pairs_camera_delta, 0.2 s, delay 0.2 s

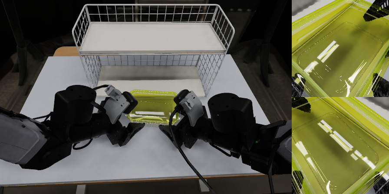R 74 65 494, -65 -13 75, 66 -58 47, 81. L -35 57 490, 71 -9 70, 58 65 -50, 75. Camera 464, 2 -63 -78

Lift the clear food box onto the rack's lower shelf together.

R: position x=-13 y=-38 z=-5 rotation rx=+3.8 ry=-6.3 rz=-1.7 grip=-1 | L: position x=+9 y=-33 z=-1 rotation rx=+2.4 ry=+3.0 rz=-0.3 grip=+1
